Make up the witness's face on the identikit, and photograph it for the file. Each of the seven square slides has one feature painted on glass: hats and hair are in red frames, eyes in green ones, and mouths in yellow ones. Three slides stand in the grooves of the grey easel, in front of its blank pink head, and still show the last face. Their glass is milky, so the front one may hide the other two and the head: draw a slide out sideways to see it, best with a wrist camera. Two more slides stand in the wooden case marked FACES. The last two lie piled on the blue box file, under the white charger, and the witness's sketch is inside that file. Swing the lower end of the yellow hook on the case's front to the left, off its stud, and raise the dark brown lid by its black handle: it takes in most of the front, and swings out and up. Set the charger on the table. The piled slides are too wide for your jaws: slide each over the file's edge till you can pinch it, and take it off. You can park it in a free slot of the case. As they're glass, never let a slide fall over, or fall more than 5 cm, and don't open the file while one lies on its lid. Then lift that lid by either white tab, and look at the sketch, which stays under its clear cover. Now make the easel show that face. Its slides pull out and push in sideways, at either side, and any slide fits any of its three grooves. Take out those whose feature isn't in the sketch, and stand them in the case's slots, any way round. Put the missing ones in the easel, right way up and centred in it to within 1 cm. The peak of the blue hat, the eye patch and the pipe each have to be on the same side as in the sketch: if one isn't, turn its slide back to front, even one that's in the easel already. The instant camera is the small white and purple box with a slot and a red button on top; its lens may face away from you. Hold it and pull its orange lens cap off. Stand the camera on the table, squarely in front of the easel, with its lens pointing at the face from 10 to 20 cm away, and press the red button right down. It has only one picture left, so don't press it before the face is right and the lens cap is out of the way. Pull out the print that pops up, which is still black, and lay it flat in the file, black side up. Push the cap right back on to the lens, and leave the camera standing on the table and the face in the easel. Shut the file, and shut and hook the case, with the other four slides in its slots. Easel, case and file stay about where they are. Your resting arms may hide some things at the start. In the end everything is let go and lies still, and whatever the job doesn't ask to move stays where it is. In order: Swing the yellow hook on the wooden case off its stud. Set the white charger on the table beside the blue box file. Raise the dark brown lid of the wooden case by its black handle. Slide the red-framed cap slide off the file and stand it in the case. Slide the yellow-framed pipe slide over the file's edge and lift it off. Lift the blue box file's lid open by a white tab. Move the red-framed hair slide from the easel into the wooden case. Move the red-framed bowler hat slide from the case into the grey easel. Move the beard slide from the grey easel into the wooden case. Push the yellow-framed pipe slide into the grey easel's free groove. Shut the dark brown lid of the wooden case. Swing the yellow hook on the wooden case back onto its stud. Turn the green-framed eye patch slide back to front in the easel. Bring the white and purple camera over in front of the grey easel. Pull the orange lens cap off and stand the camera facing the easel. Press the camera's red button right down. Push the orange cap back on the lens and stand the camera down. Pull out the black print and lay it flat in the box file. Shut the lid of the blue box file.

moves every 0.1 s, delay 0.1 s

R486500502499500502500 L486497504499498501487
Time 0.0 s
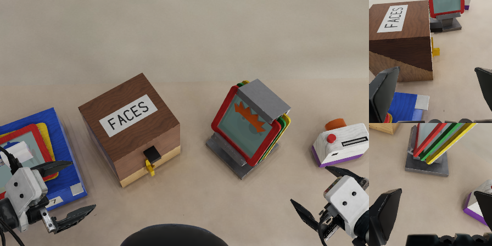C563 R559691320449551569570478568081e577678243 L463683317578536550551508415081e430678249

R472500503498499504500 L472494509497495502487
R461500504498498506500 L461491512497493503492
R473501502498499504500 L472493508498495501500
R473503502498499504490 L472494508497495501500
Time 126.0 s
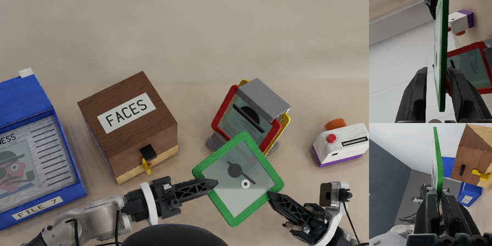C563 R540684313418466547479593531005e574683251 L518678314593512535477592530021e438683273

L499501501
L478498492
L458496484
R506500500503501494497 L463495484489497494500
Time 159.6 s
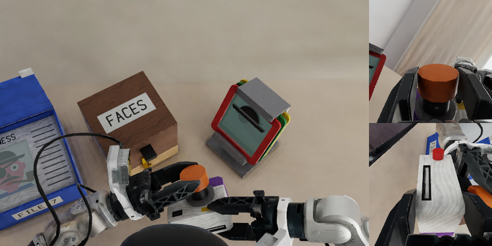C563 R515674299410542513469419549044e582668259 L510663315590465526503447415040e436683269

L497495503
L498496503
L499497502
L499499501
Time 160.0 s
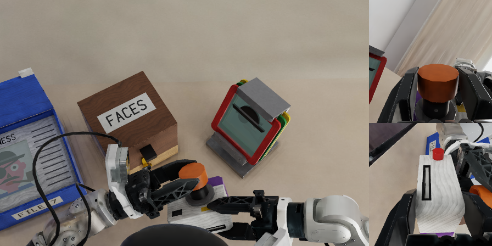C563 R515674299410542513469419549044e582668259 L510662315589464526504448415040e436683269

hold
hold
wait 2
R497504503494505503490 L494496502501500501490
R495509507489510506490 L488491504502500502490
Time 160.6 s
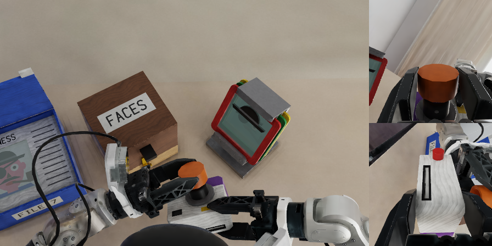C563 R515674299410541514471419551044e582668258 L509661316589463527504448415040e435682269

R492515511482517509490 L483493502503500503490
R491518513479521510490 L481496498504500503490
R490520513477523511490 L479500496504499503490
R490520513477524512490 L479501495505499503490
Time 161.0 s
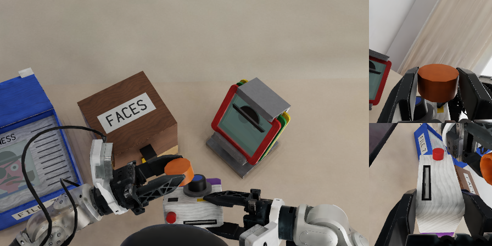C563 R512679304409533527497432573044e581672255 L503660315591466525506452413040e432678267

R491521512477524512490 L478500495505499503490
R491521511477523511490 L478500495505499504490
R491521509477523511490 L478501495505499504490
R490521507477522512490 L478500495505499504490
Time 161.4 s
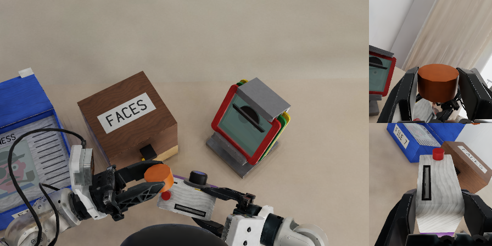C563 R509686310416528546531456584044e577679252 L495661313592469524509457410040e428674262

R490522506477522512490 L478500496505499504490
R490521506477522512490 L478500497505499505490
R489520506478523512490 L477500497505499505490
R489520506478523512490 L477501496505499505490
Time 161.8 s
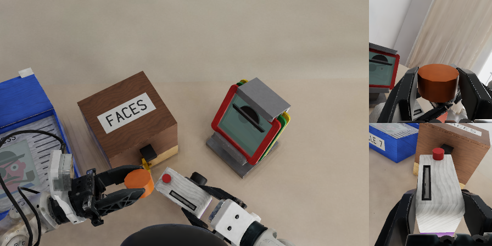C563 R507693314428530563562486577044e570686250 L488661311593472523511462408040e426670258

R490517503486513507490 L484500498504499503490
R491514499493504503490 L492499500503499502490
R493512499 L497500502
R492508500 L498501502
